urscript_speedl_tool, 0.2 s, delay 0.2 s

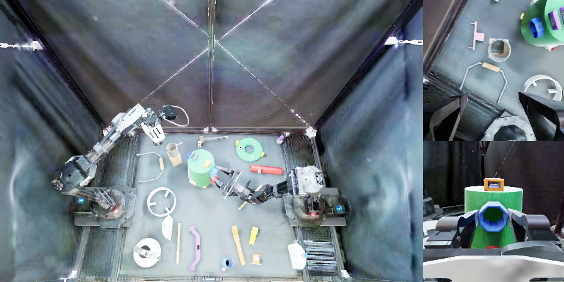R 29 1068 377, -84 -7 54, 54 0 84, 42. L -227 919 483, 7 100 6, 56 1 -83, 62. Camera 1228, 1 89 45, 100 -1 0

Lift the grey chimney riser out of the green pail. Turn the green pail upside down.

speedl(in_tool([-0.027, -0.003, -0.003, 0.00, 0.01, -0.03]), a=5) # right
rq_move(255) # right
speedl(in_tool([0.000, 0.004, 0.000, 0.00, 0.00, 0.00]), a=5) # left
rq_move(0) # left
